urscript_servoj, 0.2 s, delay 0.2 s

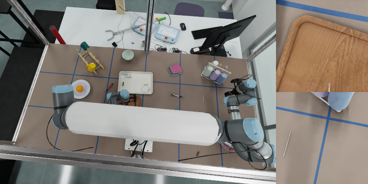R joints 89 -103 105 -88 132 -7, 413 -815 236, 4 -5 -100, 19 -98 5, 87. L joints -21 -115 -105 -94 -104 3, 308 150 44, 0 0 -100, -98 -19 0, 3. Camera -146 8 1650, 35 2 -94, 8 -100 1
servoj([1.5507, -1.7924, 1.8357, -1.5281, 2.2984, -0.1175]) # right
rq_move(0) # right
servoj([-0.3598, -2.0120, -1.8323, -1.6483, -1.8179, 0.0502]) # left
rq_move(248) # left

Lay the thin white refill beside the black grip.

servoj([1.5238, -1.7983, 1.8473, -1.5120, 2.2950, -0.0595]) # right
rq_move(116) # right
servoj([-0.3800, -2.0188, -1.8194, -1.6505, -1.8312, 0.0040]) # left
rq_move(255) # left
